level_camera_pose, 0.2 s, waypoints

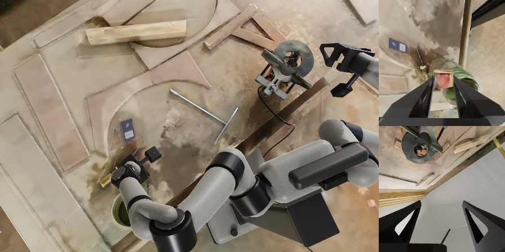R 446 877 420, -35 62 70, -90 -42 -7, 89. L -146 1167 77, 16 99 -1, 62 -11 -78, 39. Camera 1410, 2 98 21, 100 -2 0
R612719355465562570410458493089 L464792269516599499562489422039

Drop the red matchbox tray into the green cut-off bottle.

L457791253511599499577491437037
